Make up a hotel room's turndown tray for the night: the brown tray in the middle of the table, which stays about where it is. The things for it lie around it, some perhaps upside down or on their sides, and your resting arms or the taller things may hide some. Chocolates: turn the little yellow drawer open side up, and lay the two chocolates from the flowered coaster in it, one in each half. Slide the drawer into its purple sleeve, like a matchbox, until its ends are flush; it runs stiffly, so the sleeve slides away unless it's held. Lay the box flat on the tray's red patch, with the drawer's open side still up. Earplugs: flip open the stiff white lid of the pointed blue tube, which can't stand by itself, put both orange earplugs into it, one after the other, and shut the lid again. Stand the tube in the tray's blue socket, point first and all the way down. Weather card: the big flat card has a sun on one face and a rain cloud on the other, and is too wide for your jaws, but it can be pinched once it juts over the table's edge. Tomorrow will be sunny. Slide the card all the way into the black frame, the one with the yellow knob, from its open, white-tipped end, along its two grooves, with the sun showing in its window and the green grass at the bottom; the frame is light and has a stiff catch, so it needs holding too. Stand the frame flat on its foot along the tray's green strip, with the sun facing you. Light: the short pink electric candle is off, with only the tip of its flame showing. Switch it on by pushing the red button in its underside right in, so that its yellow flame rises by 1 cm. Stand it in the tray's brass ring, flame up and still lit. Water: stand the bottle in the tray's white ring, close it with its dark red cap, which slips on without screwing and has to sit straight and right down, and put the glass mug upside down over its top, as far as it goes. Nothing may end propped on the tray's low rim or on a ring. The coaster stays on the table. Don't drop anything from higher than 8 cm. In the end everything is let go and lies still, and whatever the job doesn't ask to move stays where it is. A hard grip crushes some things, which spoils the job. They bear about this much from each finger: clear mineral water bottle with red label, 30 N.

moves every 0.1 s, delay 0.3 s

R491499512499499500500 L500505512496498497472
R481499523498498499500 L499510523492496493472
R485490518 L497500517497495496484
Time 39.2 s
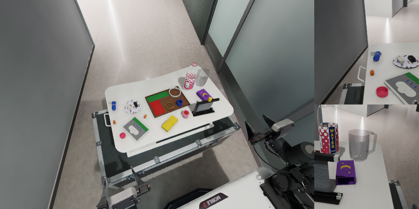C555 R608636328465505593593497535088 L465633272461499592592508539088

R485480519505499503500 L496492517500494496500
R480485525502499502500 L497497523497494494500
R477489528501498501500 L498502526495495493500
R477486529502498502500 L497502526495494493500
R476487529501498502500 L497503527494494492500
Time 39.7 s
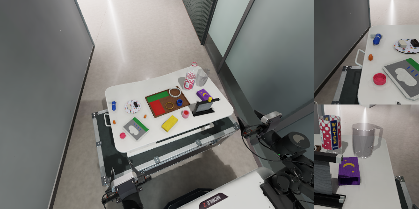C555 R602638336463512592593496537088 L465639280457515589590506543060

R476489528501497502500 L498504527494494492500
R476491528500497501500 L498506526493494492500
R475492528499497501500 L498509526492494492500
R474492527499496501500 L498509526492494492500
R474494526498496500500 L499510526491494492500
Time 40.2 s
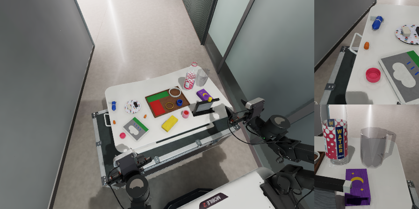C555 R591637350461515591591497540088 L465643293453532582587503549060

R474495527498496500500 L499510526491494492500
R475497526497497500500 L498510524491494492500
R475498526497497500500 L498510524491493492500
R474497527497497500500 L499511525491493492500
R475497526497496500500 L499511524491494492500
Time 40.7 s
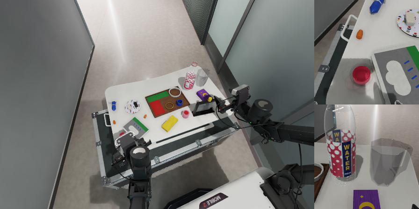C555 R579635365457518588590498544088 L464648306452550572583500556060

R475497525497496500500 L498511523490494492500
R474497526497496500500 L498511524490494492500
R475497526497497500500 L499512523490494492500
R478498522497497500500 L500512522490494492500
R481498518498497500500 L499511521491495492500
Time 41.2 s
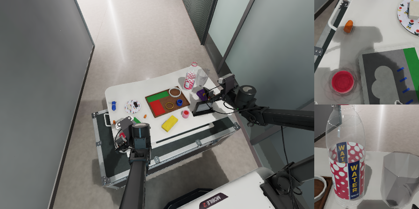C555 R568634379454523586588499547088 L464653320453566559578499563060

R484498514498497500500 L499509517492495493500
R487498510 L499507512493496495500
R492497505 L500505510494497496500
R495497500 L500504508495497496500
R497497499 L499503507496497496500
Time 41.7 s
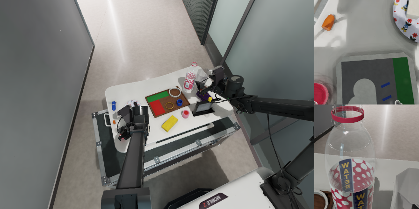C555 R560634389452526584587500550088 L464658331457578546573500568060

R497497499 L499502505497498497500
R497497499 L499502505497498498500
R497497499 L499502505497498498500
R497497499 L499502505497498498500
R498498500 L499501503498498498500
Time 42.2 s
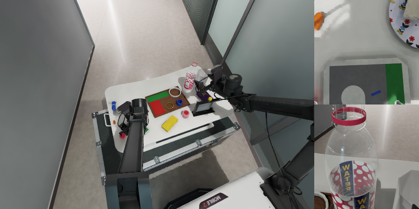C555 R559634390452527583586500550088 L464660336460583539571501570060

R499498500
hold
L499498499
L499498500
L499498500
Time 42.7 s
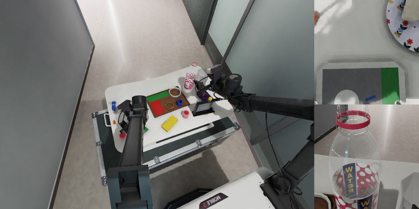C555 R558633390451526583586500551088 L464661338462585536570501572060

hold
hold
hold
hold
R495506507 L494505506496500497500
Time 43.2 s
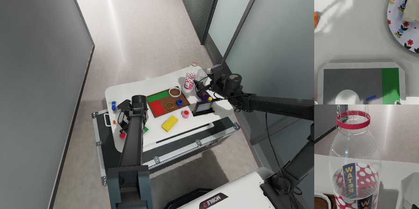C555 R558633390451526583586500551088 L464661338462585536569501572060

R490513515 L488511512493500493500
R485518523 L483518514490501490500
R482516527 L483520513489502489500
R487508519 L491514507491502492500
R490506516 L496514503493502494500
R489505519501500500500 L497515505494502494500
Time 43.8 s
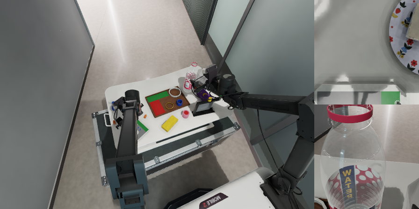C555 R554638396451527583586500551088 L459664344469591529568500573060

R491507517 L500515503496502496500
R494508512 L502513498497501498500
R497504506 L501509499
R500502502 L501510500
R501502501 L501508500
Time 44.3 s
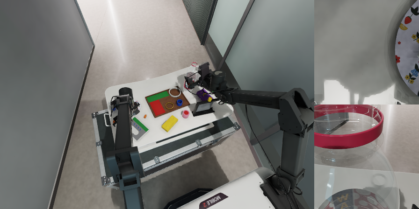C555 R549641405450525583586500551088 L456671347478595521569500572060

L501504501
L507502494
L513502488500499500500
L516502482
L519502482499499500500
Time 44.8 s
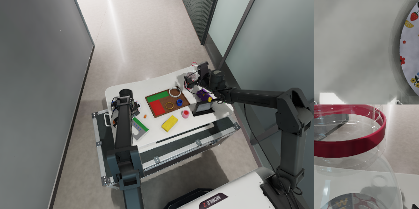C555 R548641406450526583586500551088 L456674346478595521569500572060

L520502482499499499500
L520502482499498499500
L519502481
L519502481499498499500
L519502481
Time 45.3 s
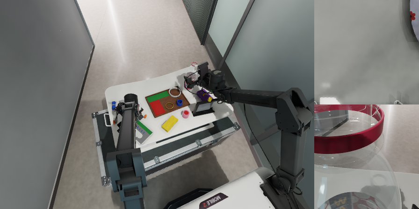C555 R548642406450526583586500551088 L462674339476595521567500574060

L519502481499498499500
L519502481
L519502481498498499500
L513501487
L507501492
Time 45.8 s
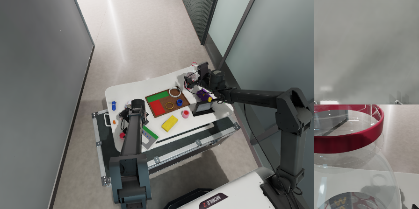C555 R548642406450526583586500551088 L469674331475595521564500576060

L503490494
L504479494
L511470489501504501485
L517467484504506503485
L515475485503506503492
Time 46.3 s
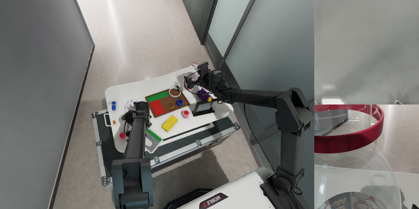C555 R548642406450526583586500551088 L473673327475595518563501578060

L514480484503507504500
L517480479504509505500
L518476478505509506500
L521475481507510506500
L517479481506509506500
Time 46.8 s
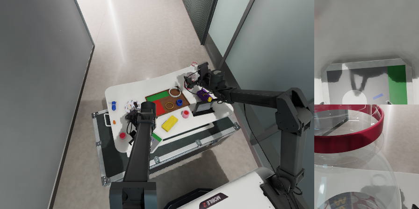C555 R548642406450526583586500551088 L480660320475593525569500572045

L514481484505508506500
L511485488504506505500
L509488490503505504500
L507491491502504503500
L505492492502503503500
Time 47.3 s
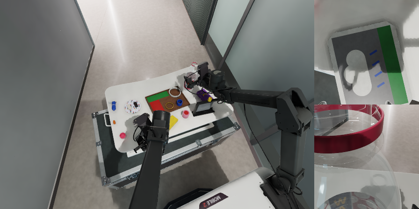C555 R548642406450526583586500551088 L489650311472589536579499561045

L504494493501503503500
L504494494501503503500
L503495494501502502500
L503495494501502502500
L503496494501502502500
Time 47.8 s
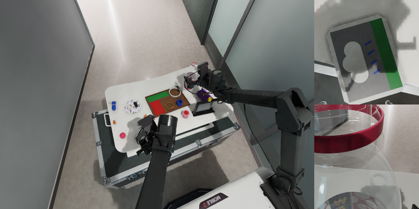C555 R548642406450526583586500551088 L492646308472587541582500557045

L502497495
L500499497
L499499498
L499500498
hold
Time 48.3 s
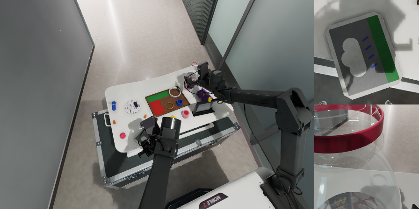C555 R548642406450526583586500551088 L494644306472586543584499555045

hold
hold
hold
hold
hold
R500500500500500500468
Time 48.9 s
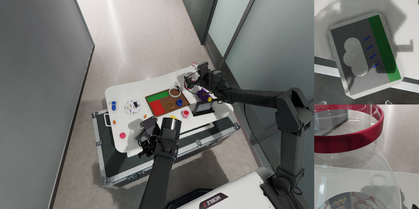C555 R548642406450526583586500551088 L494644306471586543584500555045

R500500500500500500468
R500500500500500500481
R499500499500500500493
R499500499500500500493
R499500499500500500493
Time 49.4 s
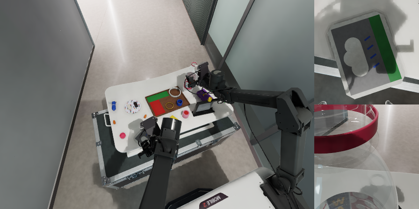C555 R548642406451526583586500551064 L494644306471585543584501555045

R499486499
R500473499
R493464496501501501490
R486453494503503503490
R473456491506504505490
R467460491508505506490
R469465493509506507490
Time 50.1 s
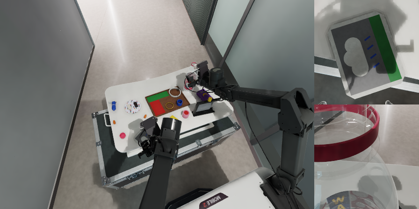C555 R548642405453534582587499550064 L494644306471585543584501555045

R473472495508504508490
R473477494506502508490
R478478495505502507490
R485478498505502506490
R490478500505503506490
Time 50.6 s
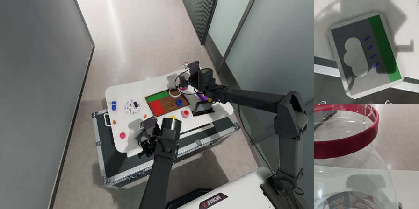C555 R536637400460532586590497543064 L494644306471585543584501555045

R492478501505503506490
R491478500505502506490
R490479500505502506490
R490479500505502506490
R491479500505501506490
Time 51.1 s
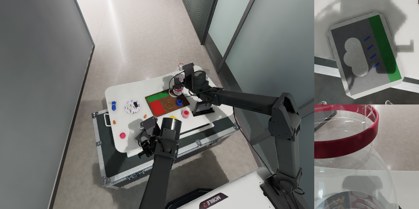C555 R530637398462531587591497541064 L494644306471585543584501555045

R494478501505501506490
R496478502505501506490
R498477503505501506490
R499477503505501506490
R498477503505501506490
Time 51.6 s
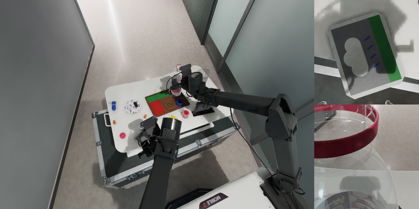C555 R527638397462531587592498540064 L494644306471585543584501555045

R498477503505501506490
R499478503505501505490
R499481502504501504490
R500485502503501503490
R501490501
R501493500
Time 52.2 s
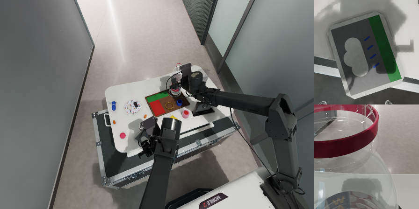C555 R527636397462529588592499540064 L494644306471585543584501555045

R501495500
R501496500
hold
hold
hold
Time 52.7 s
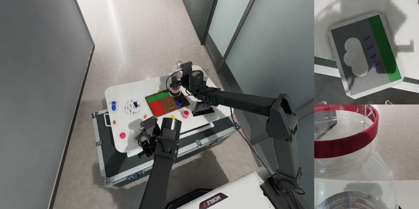C555 R527633398462526589592500539064 L494644306471585543584501555045

hold
R501507500499500500490
R503513500498500499490
R503514500
R501514500
R499513500
R499511500
R499514500
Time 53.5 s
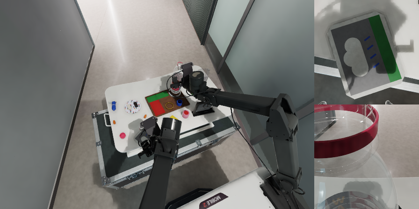C555 R528635398463527589592500539064 L494644306471585543584501555045

R498517500
R498517500
R499518500
R499518500
R499516500
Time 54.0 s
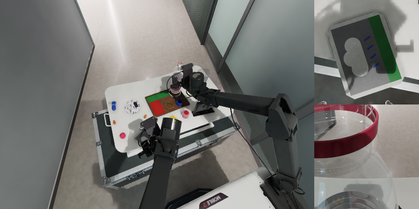C555 R528636398463526589592501539064 L494644306471585543584501555045

R498514499
R498512499
R499511500
R499511500
R499512499
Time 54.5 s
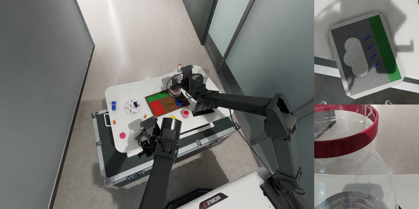C555 R528638398463526589592501539064 L494644306471585543584501555045

R499510499
R499505500
R500503500
R500503500
R500503500
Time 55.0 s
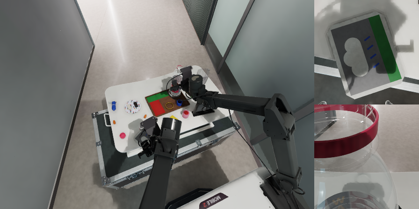C555 R528640398462527589592501539064 L494644306471585543584501555045

R500503500
R500503500
R500502500
R500502500
R500502500
R500503500
R500502499
R500502499
R500502500
R500502500
R500502499
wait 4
R500502500499500500525
R500502499499500500525
R500503499499500499517
R501505499
R501505499
R501505499
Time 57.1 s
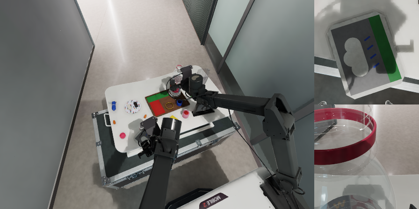C555 R527639398462525589592501539086 L494644306471585543584501555045

R501503499
R506499486
R511494473
R507489478
R507487479
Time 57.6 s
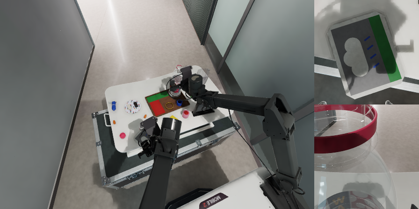C555 R528640397462527588592500539087 L494644306471585543584501555045

R513492473502500500500
R514491467502500498500
R511490466506499495460
R509495465509498492460
R507499470509497491463
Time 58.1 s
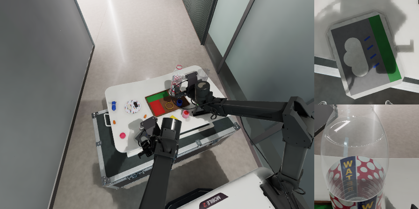C555 R533638383462528588591499540087 L494644306471585543584501555045

R507499470509497490482
R508497468510497489493
R506498471509497490500
R505499471510497490500
R506501468510498489500
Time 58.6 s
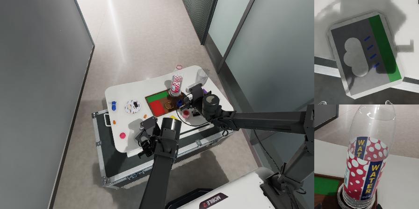C555 R537637367460524588588482545037 L494644306471585543584501555045

R504501472509498490500
R502502473509498490500
R502504470510498488500
R500504475509498490500
R499505475509498490500
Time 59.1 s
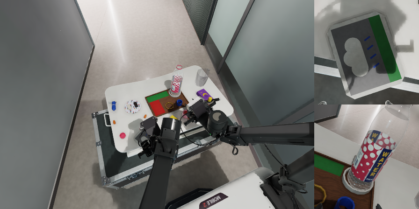C555 R538638351458519589580461546037 L494644306471585543584501555045

R498507471510498488500
R497508476508498490500
R495510477509499490500
R493513473510499488500
R494511477508499489500
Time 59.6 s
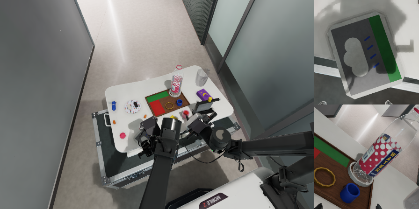C555 R537640337455514588568441544037 L494644306471585543584501555045

R493511479508499489500
R492514475510499488500
R492513478508499490500
R491512480509499490500
R488515478510499488500
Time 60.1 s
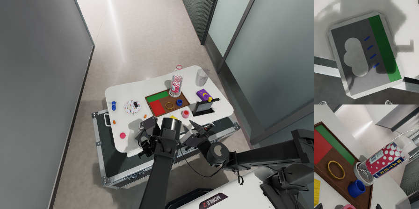C555 R533645325454510588555425537037 L494644306471585543584501555045

R490514480508499490500
R487514483508499490500
R483518483509500488500
R485518484508499489500
R484518486508499489500
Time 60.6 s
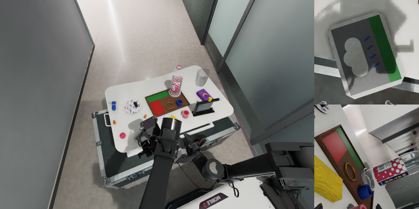C555 R527652314452506587540413528037 L494644306471585543584501555045

R480520488509500489500
R481521488508499489500
R481521490508499489500
R480520492508500490500
R481520492507500490500
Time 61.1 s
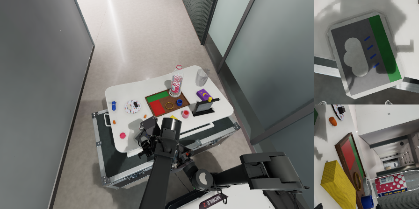C555 R518661307450503587523404517037 L494644306471585543584501555045

R486516494506500492500
R489513496505500493500
R492512496504500494500
R493511496503500495500
R495510497502500496500
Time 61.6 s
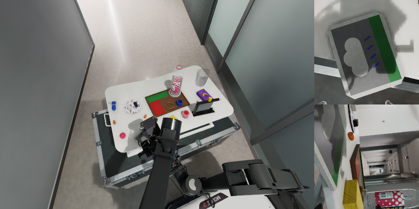C555 R508668303450501586509401506037 L494644306471585543584501555045

R496509498502500497500
R496509498502500496500
R496509498502500496500
R495508498502500497500
R498508499501500497500
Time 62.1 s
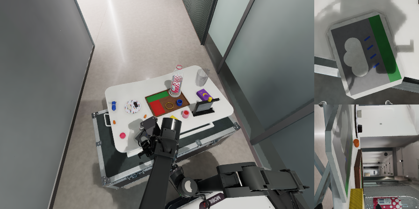C555 R505672302449500586504400502037 L494644306471585543584501555045

R500506499
R501505499
R501504500
R501504500
R501504500
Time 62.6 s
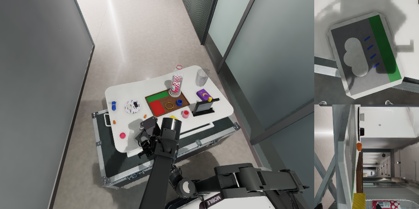C555 R503673301449500586501400501037 L494644306471585543584501555045

R501504500
R501503500
hold
hold
hold
R495501509
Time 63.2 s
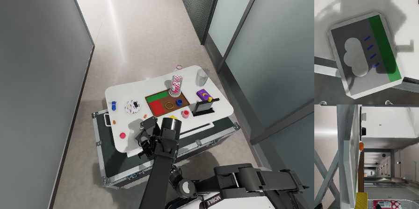C555 R503674301449500586500400501037 L494644306471585543584501555045

R491501516
R491502516501499499500
R492501514
R492500510
R492499509
R494500508
R494501507
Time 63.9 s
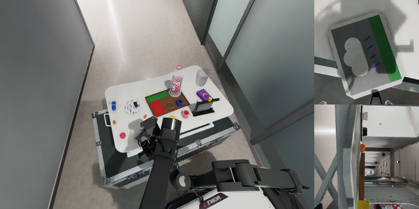C555 R500675307449500586500400500037 L494644306471585543584501555045

R494500507
R495499507
R495499507
R496500504
R498500502
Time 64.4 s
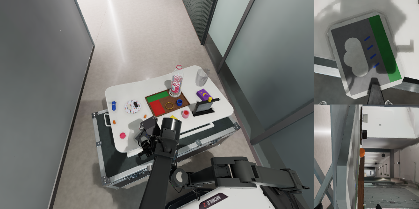C555 R498675311449500586499400500037 L494644306471585543584501555045

hold
hold
hold
R499500500500500501463
R499500500500500501463
R499499500500500501478
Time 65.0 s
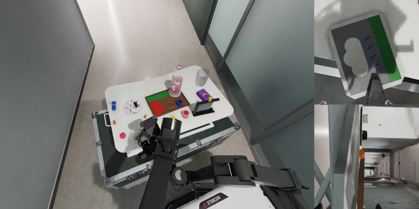C555 R497675312449500586499400500037 L494644306471585543584501555045

hold
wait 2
R504487500499500500496
R507473501498499500496
R519471501495499503496
R528474502492498506496
